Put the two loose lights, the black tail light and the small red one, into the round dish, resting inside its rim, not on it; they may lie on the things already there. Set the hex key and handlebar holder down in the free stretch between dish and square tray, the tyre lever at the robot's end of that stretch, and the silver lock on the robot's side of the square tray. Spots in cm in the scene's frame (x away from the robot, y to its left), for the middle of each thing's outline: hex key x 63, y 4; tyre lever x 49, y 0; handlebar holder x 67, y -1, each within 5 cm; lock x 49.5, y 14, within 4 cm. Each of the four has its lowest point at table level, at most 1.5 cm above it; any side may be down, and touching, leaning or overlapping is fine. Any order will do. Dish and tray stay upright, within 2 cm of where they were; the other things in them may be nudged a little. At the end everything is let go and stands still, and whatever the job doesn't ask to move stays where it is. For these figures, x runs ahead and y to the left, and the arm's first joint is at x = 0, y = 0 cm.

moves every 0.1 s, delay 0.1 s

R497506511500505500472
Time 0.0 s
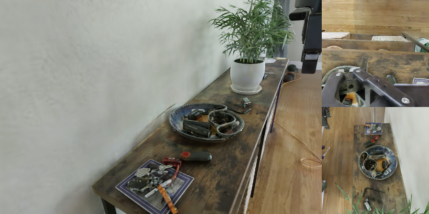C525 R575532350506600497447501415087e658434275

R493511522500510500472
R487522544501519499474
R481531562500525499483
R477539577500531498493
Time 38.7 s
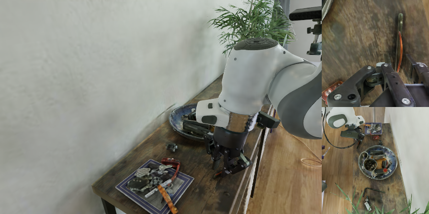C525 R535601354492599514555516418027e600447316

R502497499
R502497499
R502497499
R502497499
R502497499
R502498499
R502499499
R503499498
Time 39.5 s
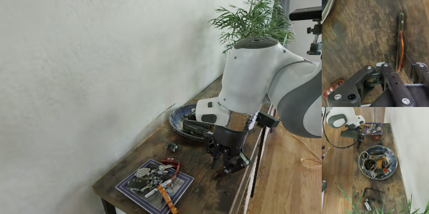C525 R535601354491599514555516418027e600447316

R503500498
R503500499
R503500499
hold
hold
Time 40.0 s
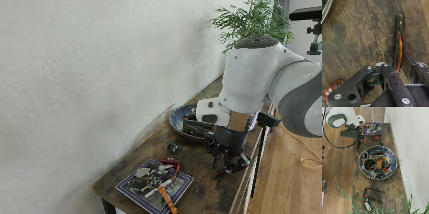C525 R535601354492599514555516418027e600447316

hold
hold
hold
R500488499
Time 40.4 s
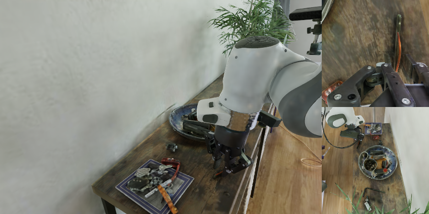C525 R536601354492599513555516418027e601446316

R501476497
R489469502499491499500
R477466508498483498500
R460474518496472496540
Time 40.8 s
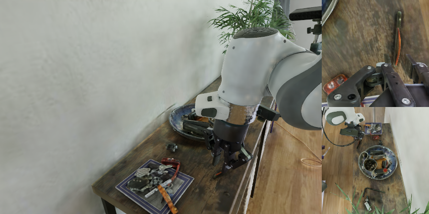C525 R534595353492599512559514421027e604444315

R444483527495464495540
R434495532494461494540
R428505533494460494538
R433518530493464494529
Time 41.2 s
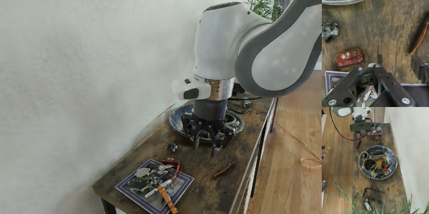C525 R523586358496600507584507446051e605445317

R440526527494469495521
R455534522495480497512
R467538519498489499500
R479537515499495499500
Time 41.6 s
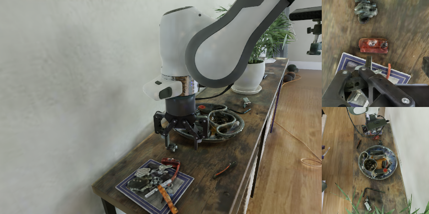C525 R509588363500600500596500473076e598454326

R485533512
R489524511
R490517510
R491513510
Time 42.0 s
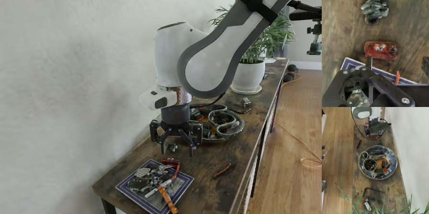C525 R506595364500600498597499476076e595459330

R492511510503500500500
R493511509503500500500
R493512509503499500500
R494511507
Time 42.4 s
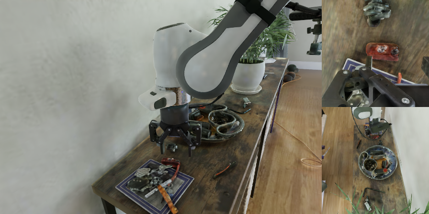C525 R506595365500600498597499477076e594460331

R495509506
R496506504
R497502503
R498499501
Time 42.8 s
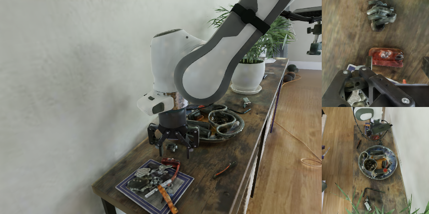C525 R505598366501600500597499477076e593462332

R499498500
R500498500
R501498499
R502499499
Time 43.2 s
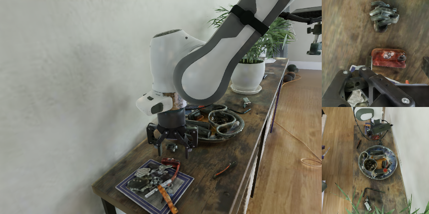C525 R504598367500600500597500476076e593463332

R502499499
R503499499
R503499499
R503499499
R503499499
R498503498500506500500
R493507498500511500500
R493512498500510500500
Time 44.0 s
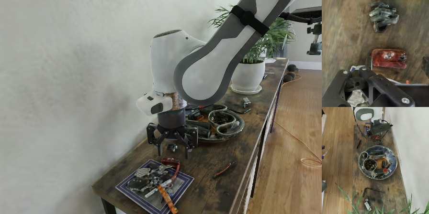C525 R504598367500600500596500474076e592463332

R493517498499506500500
R493519499499503500500
R494519501
R493514502
